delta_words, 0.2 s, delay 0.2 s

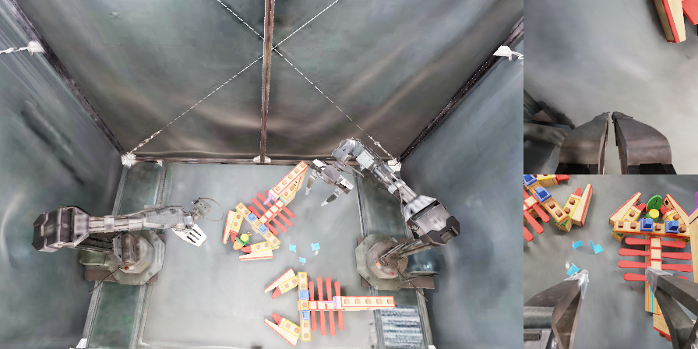R 204 975 382, -47 69 -54, -76 -1 65, 56. L -241 1128 278, -1 100 -1, 82 0 -58, 2. Camera 1235, 2 90 43, 100 -2 0

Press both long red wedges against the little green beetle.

R left 4 up 9 away 1 tipaway 1 ccw 3 tipright 1 open 1 L right 15 away 8 ccw 1 open 1
